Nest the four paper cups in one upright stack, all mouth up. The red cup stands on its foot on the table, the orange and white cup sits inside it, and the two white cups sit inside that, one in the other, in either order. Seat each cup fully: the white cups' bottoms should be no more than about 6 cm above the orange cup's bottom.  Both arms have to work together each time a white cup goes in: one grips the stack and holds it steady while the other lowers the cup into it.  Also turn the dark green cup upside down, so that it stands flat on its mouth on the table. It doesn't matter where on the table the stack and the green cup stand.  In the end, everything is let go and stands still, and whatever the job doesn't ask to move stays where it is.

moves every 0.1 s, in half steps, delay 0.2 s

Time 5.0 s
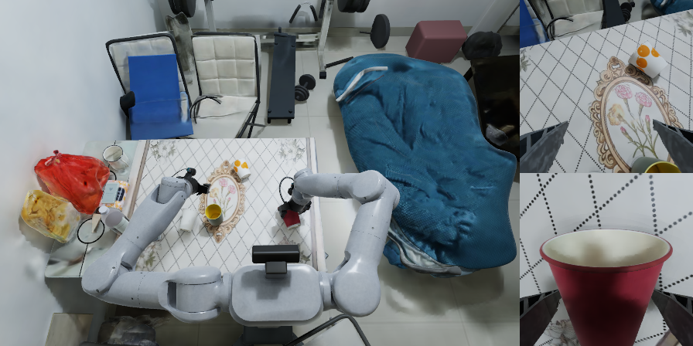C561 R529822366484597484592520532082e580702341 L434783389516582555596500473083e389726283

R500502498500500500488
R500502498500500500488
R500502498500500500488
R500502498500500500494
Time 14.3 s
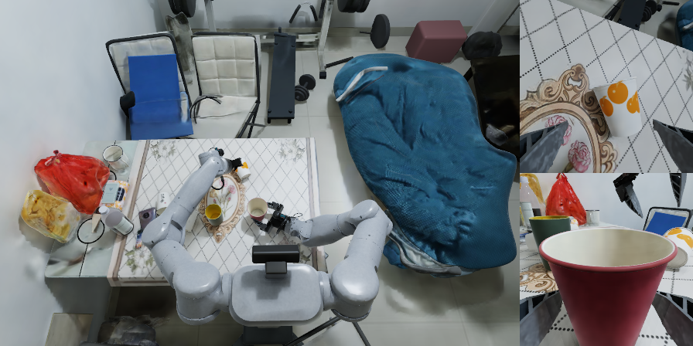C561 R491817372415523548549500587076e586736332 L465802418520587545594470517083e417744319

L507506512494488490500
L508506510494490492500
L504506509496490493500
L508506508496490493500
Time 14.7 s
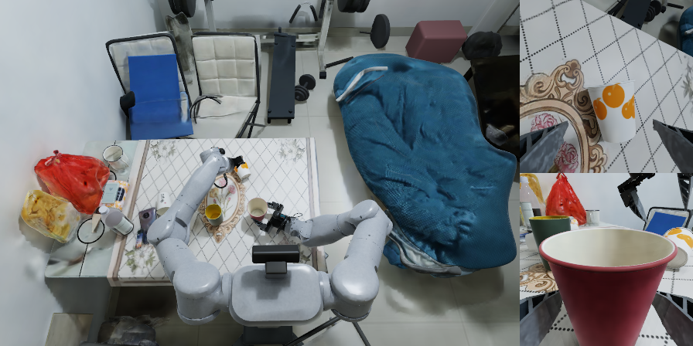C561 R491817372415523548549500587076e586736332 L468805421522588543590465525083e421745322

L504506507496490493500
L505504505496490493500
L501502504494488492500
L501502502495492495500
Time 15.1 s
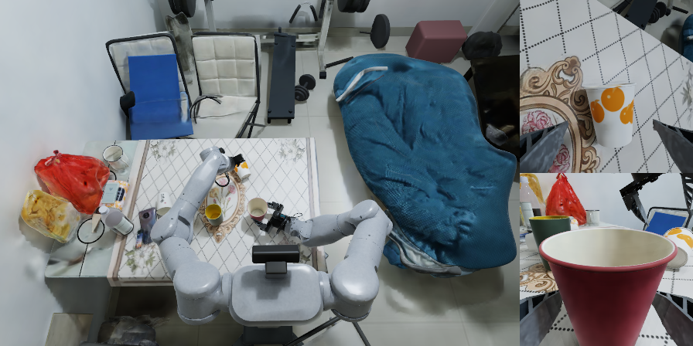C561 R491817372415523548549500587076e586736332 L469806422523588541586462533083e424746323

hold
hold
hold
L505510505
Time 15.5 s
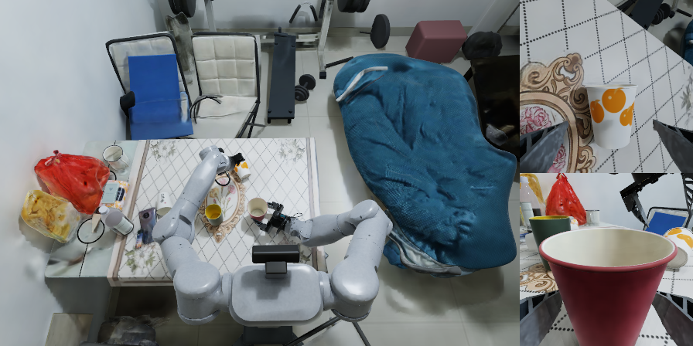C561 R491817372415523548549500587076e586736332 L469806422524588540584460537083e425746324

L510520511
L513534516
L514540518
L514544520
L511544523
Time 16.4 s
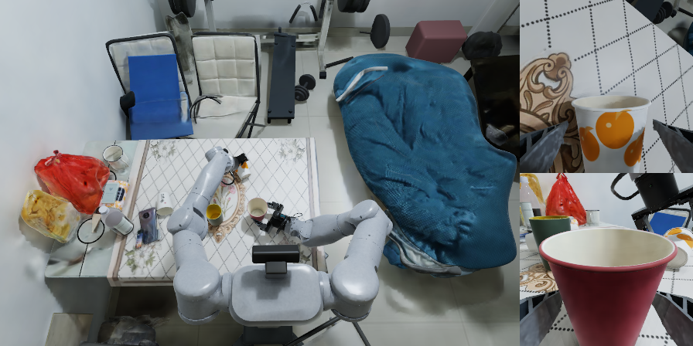C561 R491817372415523548549500587076e586736332 L472819431524588541584460537083e437745330

L497506512500500500494
L499502504500500500494
L500500500500500500488
L500500500500500500488
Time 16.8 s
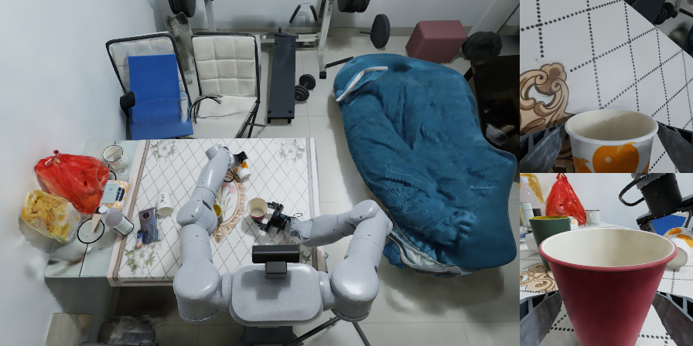C561 R491817372415523548549500587076e586736332 L472822434524588540583460538079e444741335

L500500500500500500488
L500500500500500500494
L500500500500500500494
L500482500500500500494
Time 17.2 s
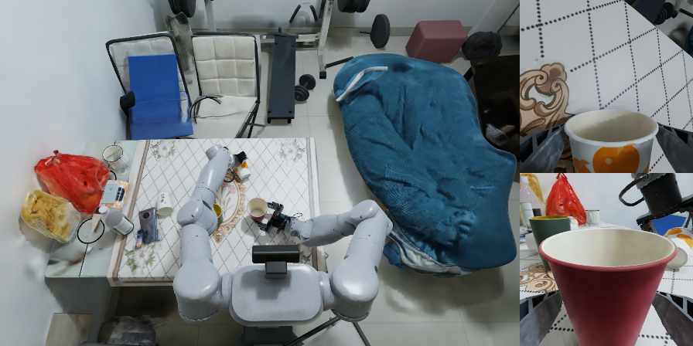C561 R491817372415523548549500587076e586736332 L472822434524588540583460538076e444741335

L500464500500500500504
L500440500
L500428500
L501452502
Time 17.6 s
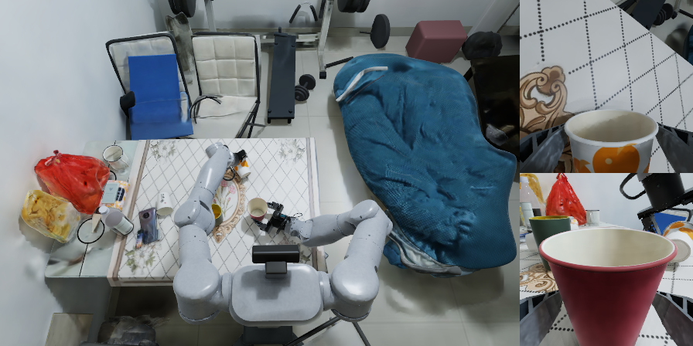C561 R491817372415523548549500587076e586736332 L472818434524588540583460538076e442741334

L500482502
hold
hold
hold
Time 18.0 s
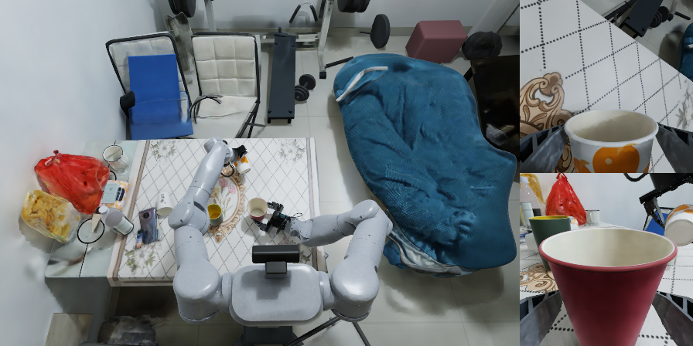C561 R491817372415523548549500587076e586736332 L472809434524588541583460538076e437741333

hold
L505484489510504500500
L510466478518508500500
L516452452526514502500
L520442435534516502500
L527444416536518503500
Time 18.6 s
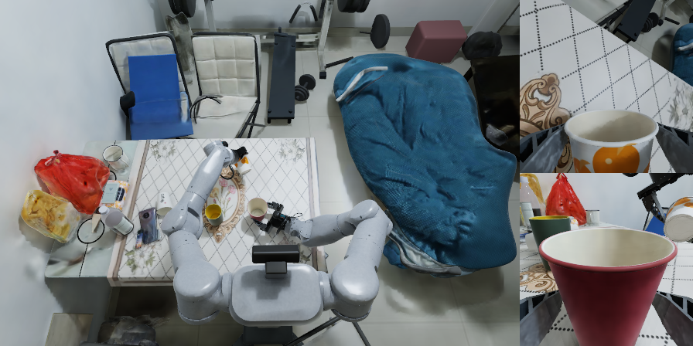C561 R491817372415523548549500587076e586736332 L474804431526584548585457531076e430744327

L529448408534520502500
L529458417530518503500
L522468427526514502500
L523474432522512501500
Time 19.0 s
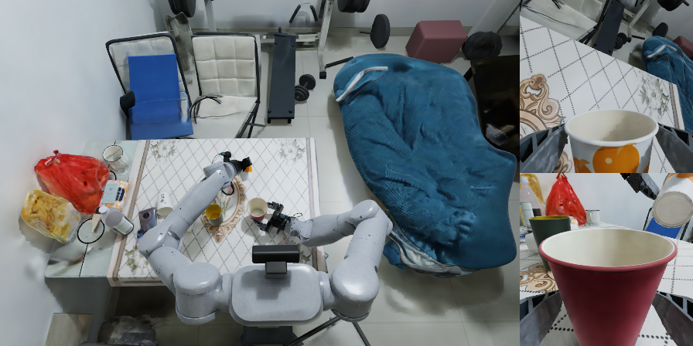C561 R491817372415523548549500587076e586736332 L478793418530572563588453511076e414748313

L521478431522512503500
L525478432524514502500
L522482437522512501500
L520486435522512501500
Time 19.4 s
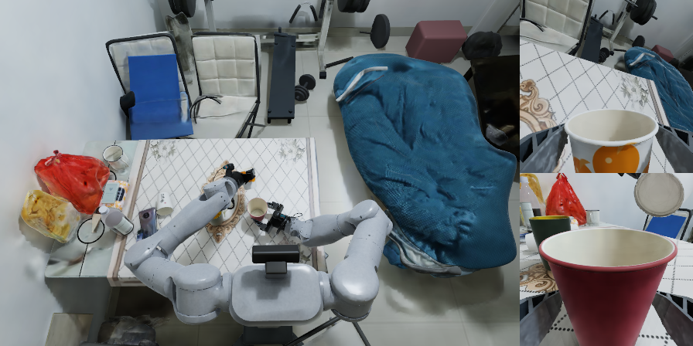C561 R491817372415523548549500587076e586736332 L483785404536558573589454493076e405747301

L523486432526516502500
L518494445520512503500
L518498445522512503500
L523490440531516501500
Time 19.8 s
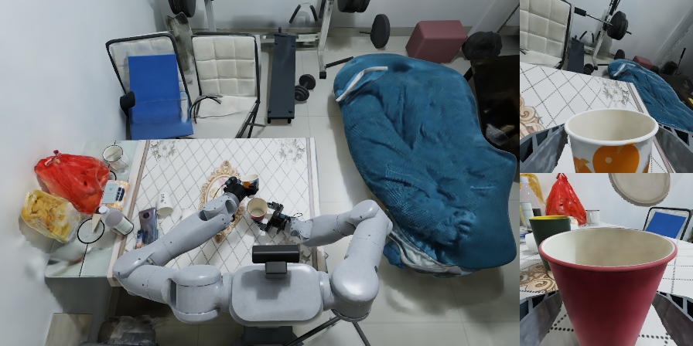C561 R491817372415523548549500587076e586736332 L487781393542545579588458478076e399744293

L522502435531518501500
L518506443532518504500
L514510454532518504500
L510514461532516504500
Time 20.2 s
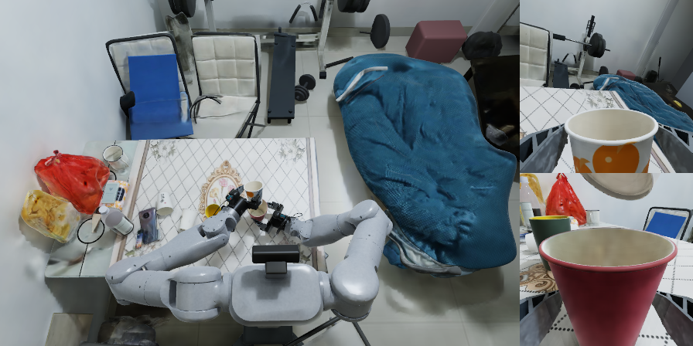C561 R491817372415523548549500587076e586736332 L492778381551525582585468458076e396742285

L505518472532516504500
L508520477532516504500
L503518486534516504500
L505518489533518502500
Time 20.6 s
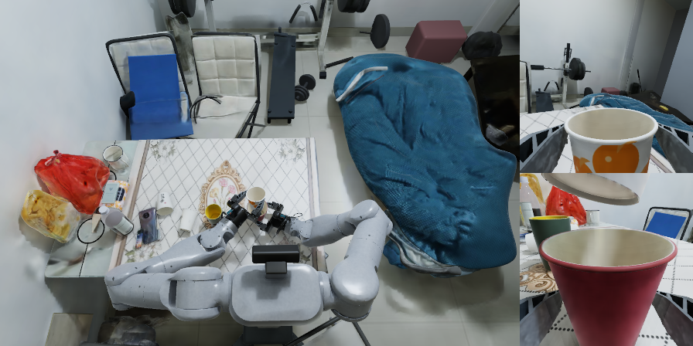C561 R491817372415523548549500587076e586736332 L494779374561505579579483441076e396742282

L499516496524512502500
L500510500518508502500
L502518500510504500500
L502532500
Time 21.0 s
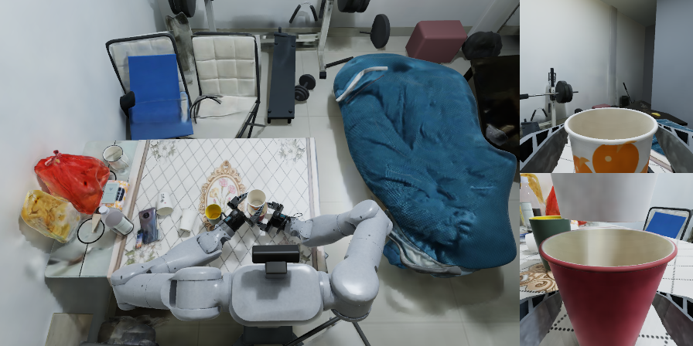C561 R491817372415523548549500587076e586736332 L495781372568490572572497431076e398746283

L502548499
L502552499
L502540499
L503530497e515522489
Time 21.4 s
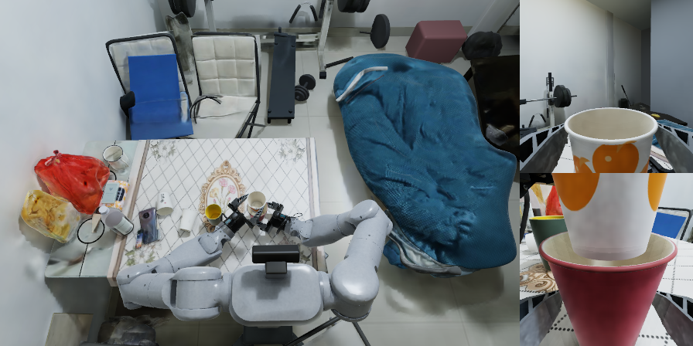C561 R491817372415523548549500587076e586736332 L495786372569488571572499430076e401749284

L502528499e515522489
L500530500
L500524500
L502518499
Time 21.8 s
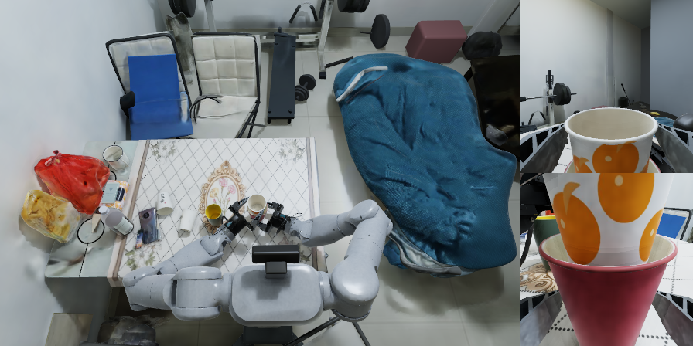C561 R491817372415523548549500587076e586736332 L495794372569488571572499430076e404754283

L503512497
L503510497
L502512499
L502514499
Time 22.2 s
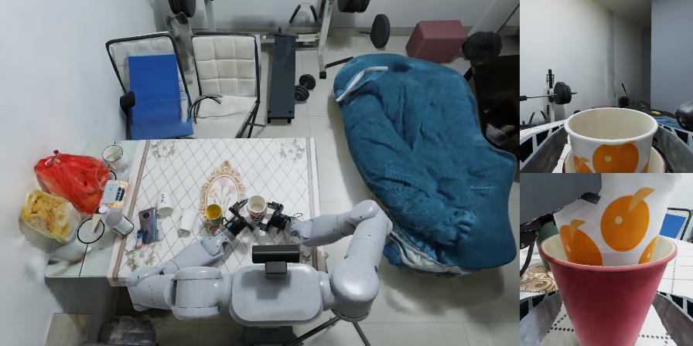C561 R491817372415523548549500587076e586736332 L495797372569488572572499431076e406756283

L502512499
L502510499e509512488
L502506499e507510487
L500504498
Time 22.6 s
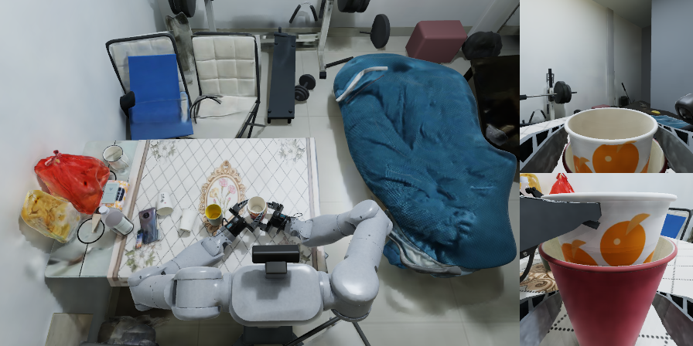C561 R491817372415523548549500587076e586736332 L495799372569488571572499430076e407757283

hold
hold
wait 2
L500502498500500502514
L500502500500500502508
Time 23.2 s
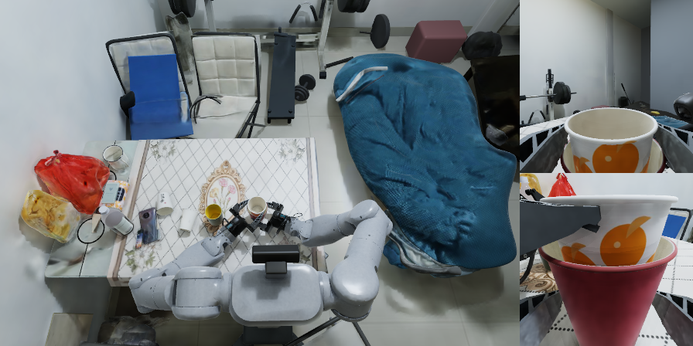C561 R491817372415523548549500587076e586736332 L495799372569488571572499430076e408758281

L500502500500500500506
hold
hold
hold
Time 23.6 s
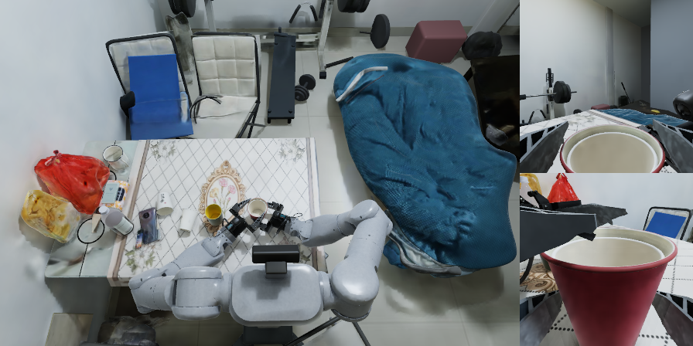C561 R491817372415523548549500587076e586736332 L495800372569489571572500430082e407758281

L492480492
L485464486
L475438477
L468422471498498501500
L451416465492496506500
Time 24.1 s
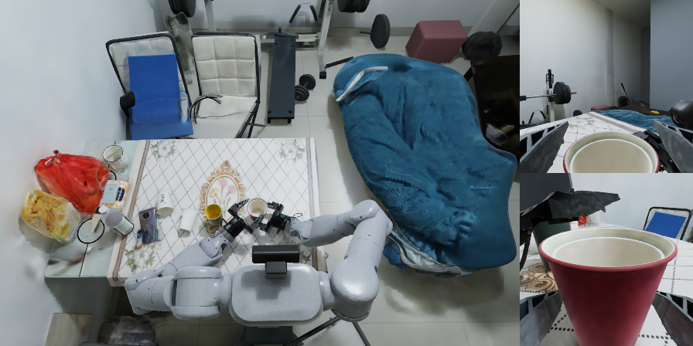C561 R491817372415523548549500587076e586736332 L494797371569489571572500430082e405756280

L435418461489494510500
L431448464489494510500
L434478467492496508500
L432494469492496506500
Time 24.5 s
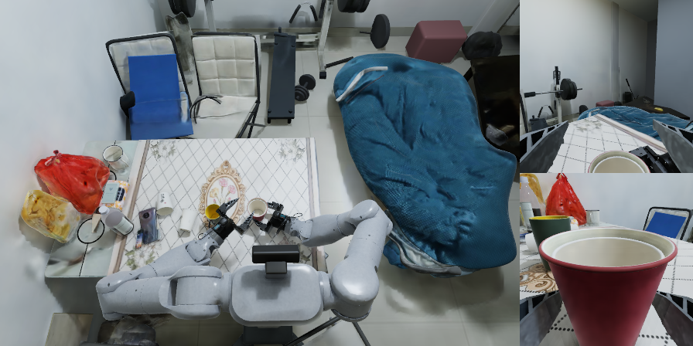C561 R491817372415523548549500587076e586736332 L482780364566496575575499434082e392735275

L455496481495498505500
L455508481492498506500
L444514478493496504500
L433522473492494508500
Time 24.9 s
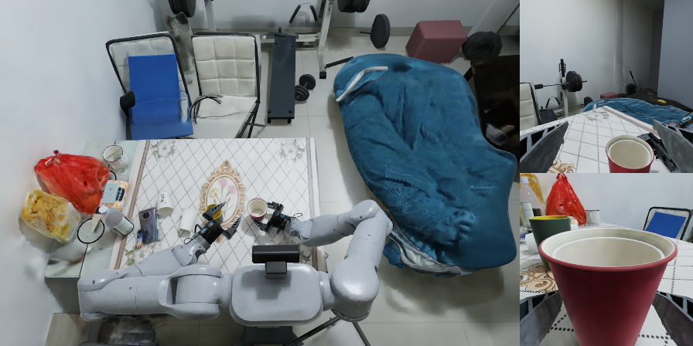C561 R491817372415523548549500587076e586736332 L471778359564502577577498436082e387720274

L455518483494496507500
L456522485493496504500
L447530483493496504500
L437540478492496508500
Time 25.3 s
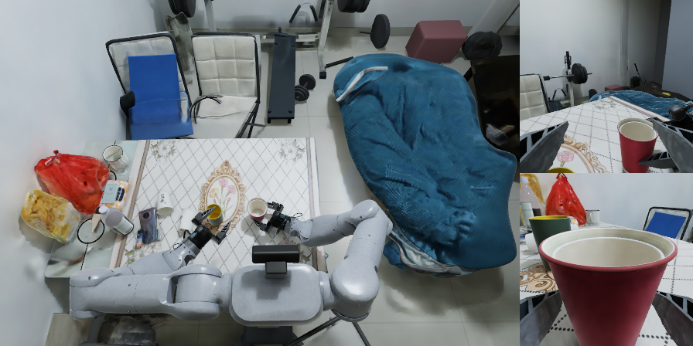C561 R491817372415523548549500587076e586736332 L460782355562508578579498438082e386712274

L458528485494496507500
L462532488492496506500
L455542489490494506500
L448552487489494510500
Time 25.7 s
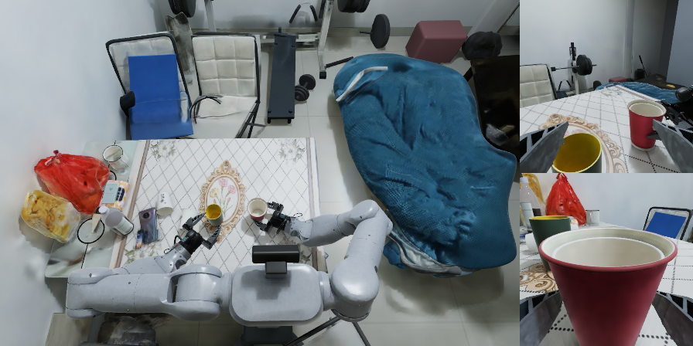C561 R491817372415523548549500587076e586736332 L450788352559514580580498441082e386709274

L467536492492496506500
L480536497492494506500
L485540500490494506500
L485540500490494506500
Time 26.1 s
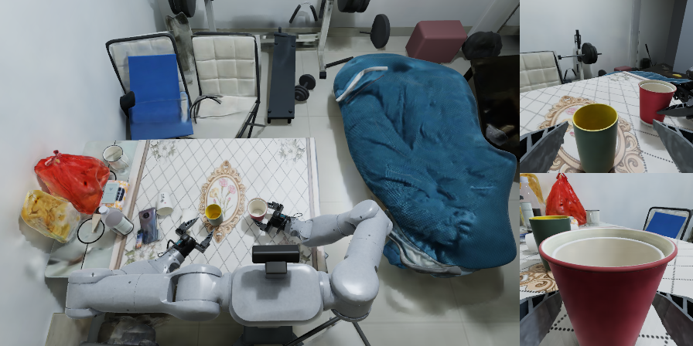C561 R491817372415523548549500587076e586736332 L442797350555522581583499444082e386710274

L487532501492496506500
L491524502495496505500
L493520502495496503500
L495516503
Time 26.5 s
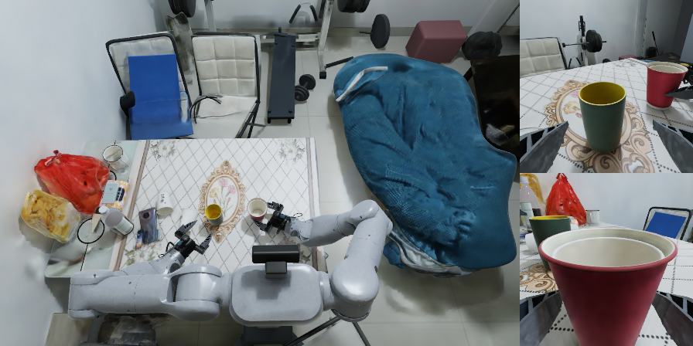C561 R491817372415523548549500587076e586736332 L439804350551530581585499447082e386712273

L498508501
L499506504497498503500
L501508504495496505500
L503506505495496503500
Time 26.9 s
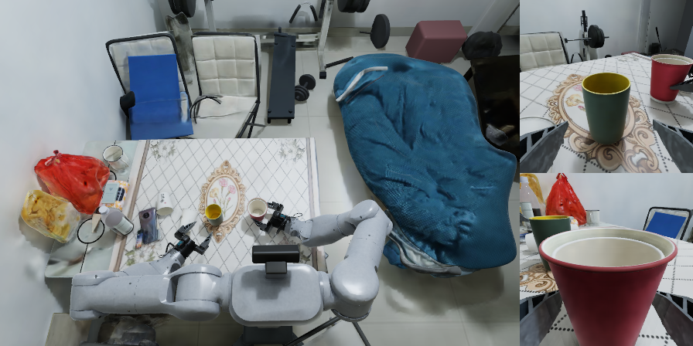C561 R491817372415523548549500587076e586736332 L438807350549533581586499448082e386714273

L503508505497498503500
L501506504497498503500
L503502505
L503498503
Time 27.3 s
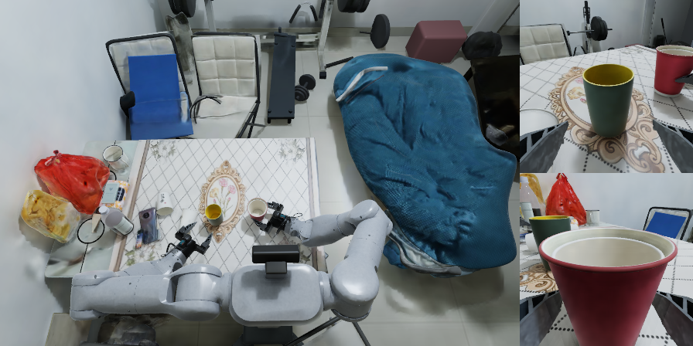C561 R491817372415523548549500587076e586736332 L438810350546537581587500450082e386714273

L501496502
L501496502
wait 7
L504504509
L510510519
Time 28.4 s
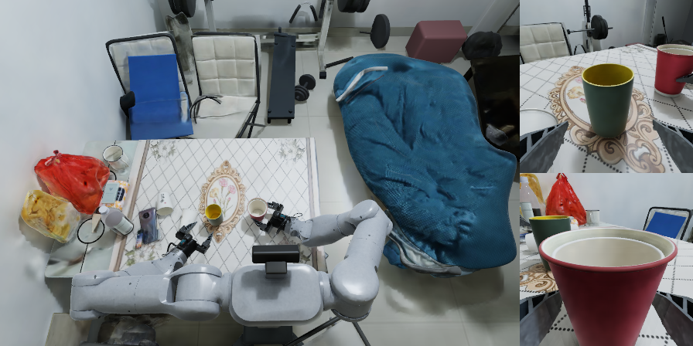C561 R491817372415523548549500587076e586736332 L439810351546538581587500451082e386714273

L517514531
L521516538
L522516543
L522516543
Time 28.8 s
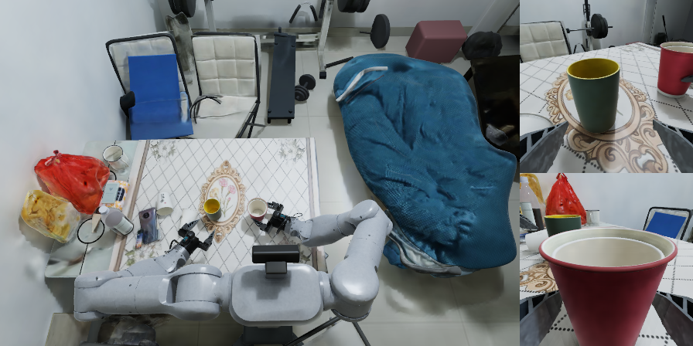C561 R491817372415523548549500587076e586736332 L441812355546538580587500451082e387718273

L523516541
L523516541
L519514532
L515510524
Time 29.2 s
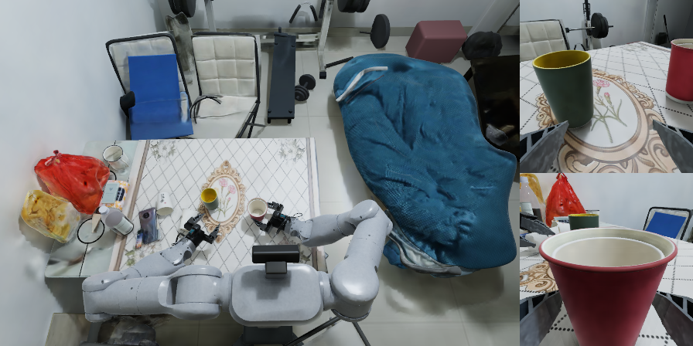C561 R491817372415523548549500587076e586736332 L445815363545538581587500451082e389726274

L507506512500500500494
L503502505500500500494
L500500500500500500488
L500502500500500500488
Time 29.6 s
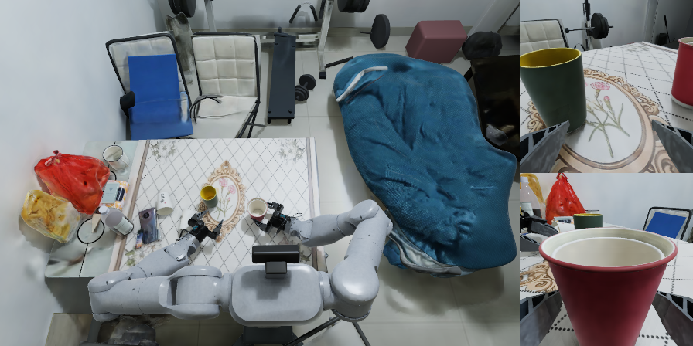C561 R491817372415523548549500587076e586736332 L447817367545538581587500451079e390731275

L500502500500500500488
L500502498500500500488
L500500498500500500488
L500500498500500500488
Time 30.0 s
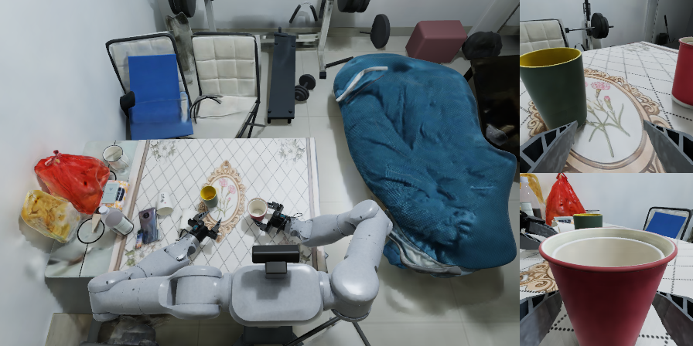C561 R491817372415523548549500587076e586736332 L447817367545538581587500451064e390731275

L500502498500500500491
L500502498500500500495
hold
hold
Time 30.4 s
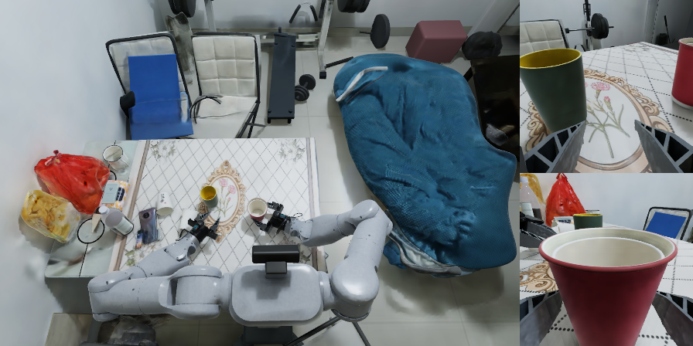C561 R491817372415523548549500587076e586736332 L447817367545537581587500451047e390731275

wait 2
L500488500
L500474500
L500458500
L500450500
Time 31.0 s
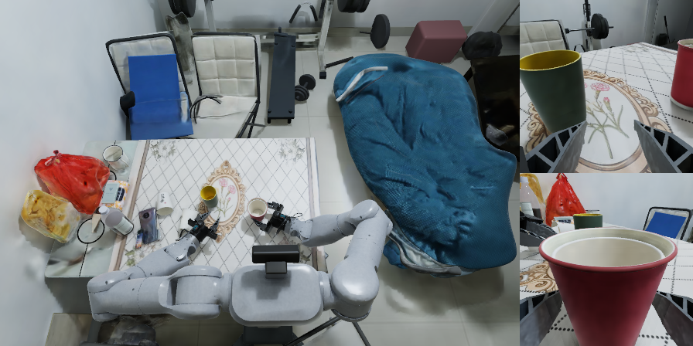C561 R491817372415523548549500587076e586736332 L447816367545537581587500451046e390730274

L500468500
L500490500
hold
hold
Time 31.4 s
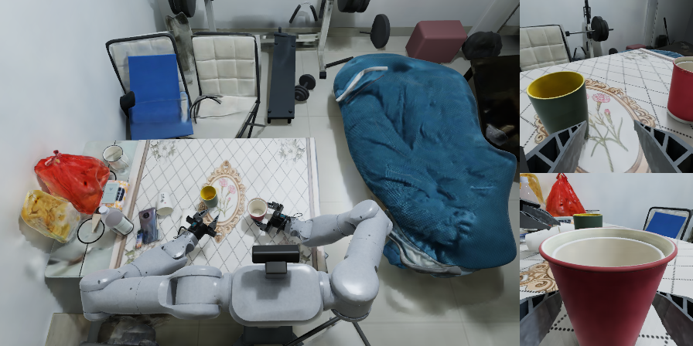C561 R491817372415523548549500587076e586736332 L447808367545537581587500451046e388723275

L474492506493500502537
L448484512488500505537
L431480528487500511524
L432486535484500513505
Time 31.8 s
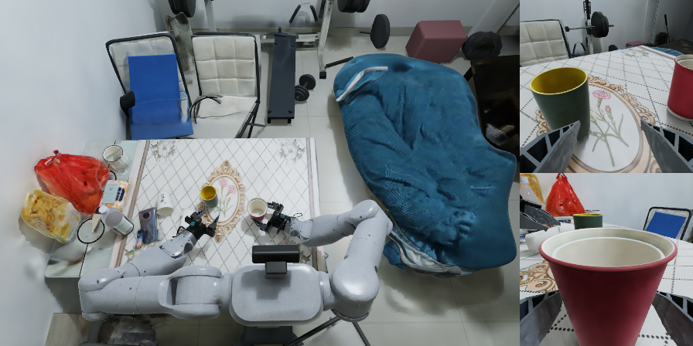C561 R491817372415523548549500587076e586736332 L445808367545541579587499451068e387721275

L438484534487500511500
L473502541490500508500
L505520547490500508500
L527526550
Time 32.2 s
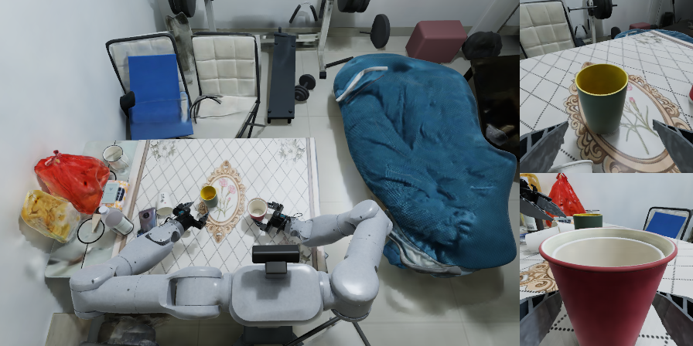C561 R491817372415523548549500587076e586736332 L433806372542552574587499451082e386714275

L528526552
L527532550
L527530550
L517516533
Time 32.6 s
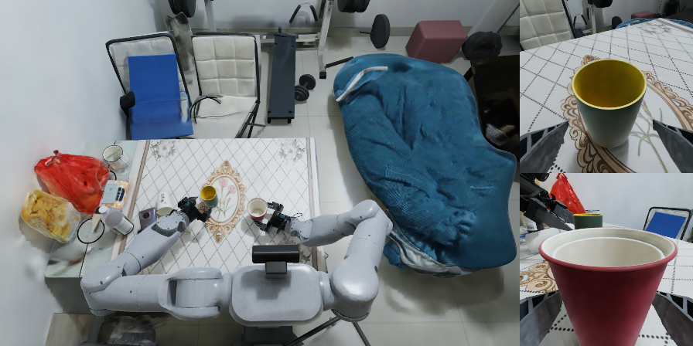C561 R491817372415523548549500587076e586736332 L436813382540557572587500451082e389726278

L513510522
L510514519
L509510513500500498494
L503502505500500498494
